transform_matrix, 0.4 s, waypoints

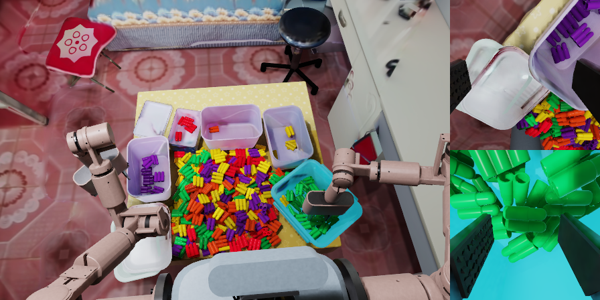R 300 -303 72, -7 0 -100, -11 -99 1, 53. L 425 408 228, 1 -2 -100, 67 -74 2, 82. Camera 2 53 1297, 44 -2 -90, -8 -100 -1
right matrix: 0.992 -0.105 -0.072 0.300 -0.105 -0.994 -0.002 -0.303 -0.072 0.009 -0.997 0.072; gripper: 0.053
left matrix: 0.739 0.674 0.010 0.425 0.674 -0.738 -0.023 0.408 -0.008 0.024 -1.000 0.228; gripper: 0.082

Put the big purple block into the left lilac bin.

right matrix: 0.991 -0.114 -0.072 0.307 -0.114 -0.993 0.000 -0.301 -0.071 0.009 -0.997 0.155; gripper: 0.052
left matrix: 0.739 0.674 0.011 0.425 0.674 -0.738 -0.023 0.408 -0.007 0.025 -1.000 0.228
